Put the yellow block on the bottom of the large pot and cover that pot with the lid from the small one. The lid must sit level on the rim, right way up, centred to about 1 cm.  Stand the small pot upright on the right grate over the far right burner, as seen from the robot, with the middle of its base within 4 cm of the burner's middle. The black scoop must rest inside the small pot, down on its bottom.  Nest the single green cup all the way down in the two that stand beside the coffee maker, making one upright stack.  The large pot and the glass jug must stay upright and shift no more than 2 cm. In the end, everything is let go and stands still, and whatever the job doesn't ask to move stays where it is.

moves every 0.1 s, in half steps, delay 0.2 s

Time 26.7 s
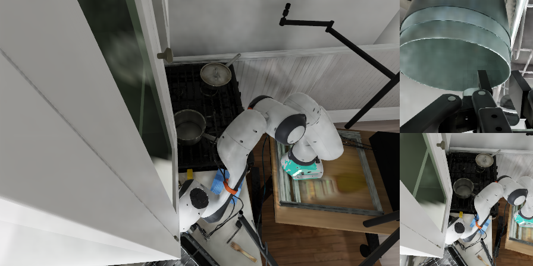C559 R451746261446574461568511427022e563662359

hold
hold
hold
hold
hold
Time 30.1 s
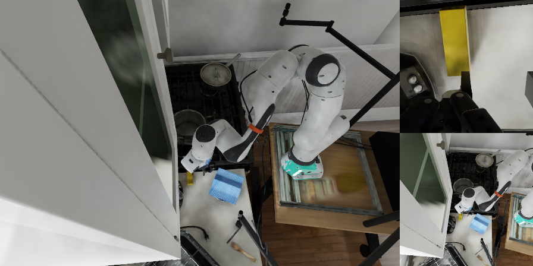C559 R497760347492600497600508499049e594639401

R457476509503496507500
R458474507502498508500
R458474507502500508500
R459476505500500507500
R465478504
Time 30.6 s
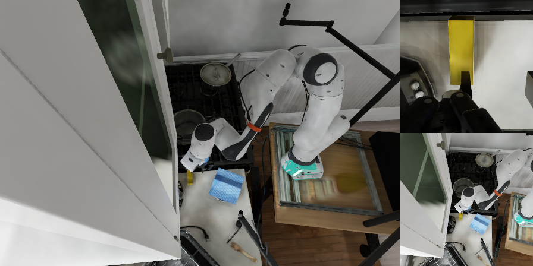C559 R495760349491600497599509505049e593640402

R477486500
R489494495
R499500494
R503502495
R503502499
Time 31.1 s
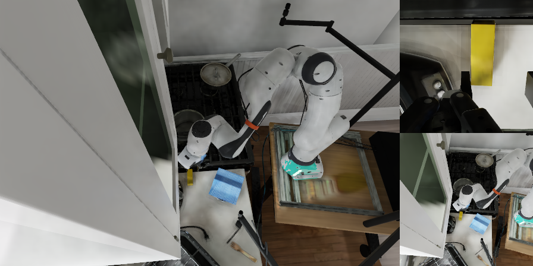C559 R490757350488599497599512505049e592641403

hold
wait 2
R495524504499502494500
R490546505495502490500
R485576505492502486500
R481596500490502486500
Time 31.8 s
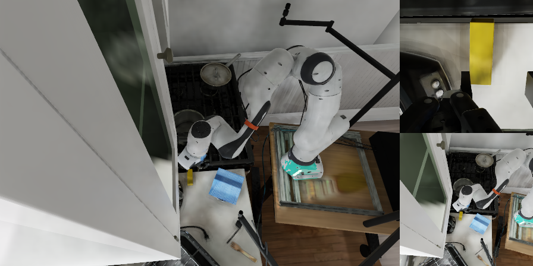C559 R490758350489599497599511505049e591642404

R484604492490500489500
R485604486492500495500
R487588480492500497500
R487572480493500500500
R487542483494500501500
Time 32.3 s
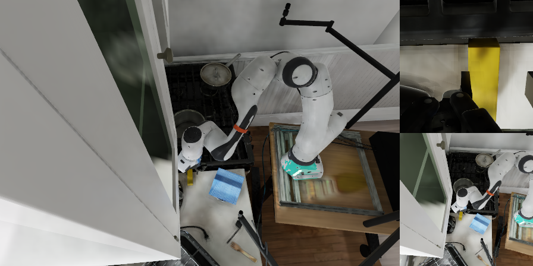C559 R489775352497600496600504504049e581651407

R487522487
R489506491495500504500
R491502492497500505500
R493502493
R494502491
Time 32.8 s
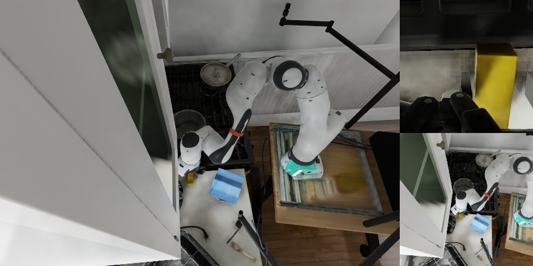C559 R488782351498600494600502504049e576655408

R497502493
R500502496
hold
R503502499
R504502500
